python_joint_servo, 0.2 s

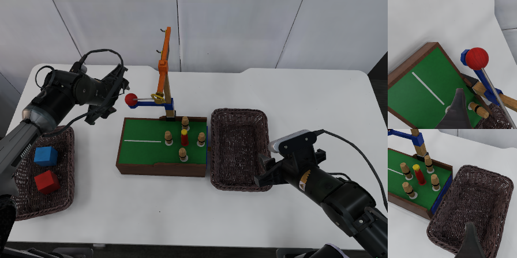R joints 31 46 -36 -16 36 18, 235 -206 290, 69 29 -67, 38 -93 -1, 49. L joints -17 94 -78 -1 46 -70, 412 183 274, 49 -15 -86, 68 -55 48, 63. Camera -20 -15 884, 48 -1 -88, -1 -100 1
right.servo_j([0.547, 0.806, -0.631, -0.281, 0.626, 0.310])
right.gripper.move(0.049)
left.servo_j([-0.288, 1.643, -1.360, -0.016, 0.802, -1.219])
left.gripper.move(0.063)

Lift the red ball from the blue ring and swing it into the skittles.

right.servo_j([0.643, 0.641, -0.577, -0.400, 0.634, 0.417])
right.gripper.move(0.050)
left.servo_j([-0.279, 1.771, -1.464, -0.018, 0.842, -1.377])
left.gripper.move(0.064)
